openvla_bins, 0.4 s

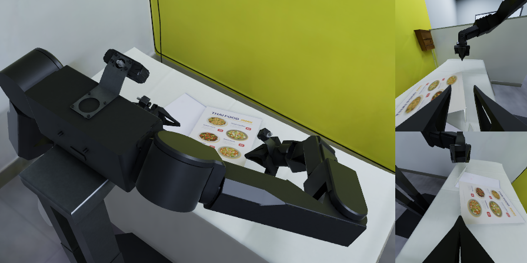R 151 74 1266, -80 3 60, 39 -72 56, 0. L -74 -7 1319, 92 30 -26, -39 73 -56, 43. Camera 1153, 0 -66 -75

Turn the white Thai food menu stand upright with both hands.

145 136 139 129 124 130 112 128 128 128 128 128 128 109
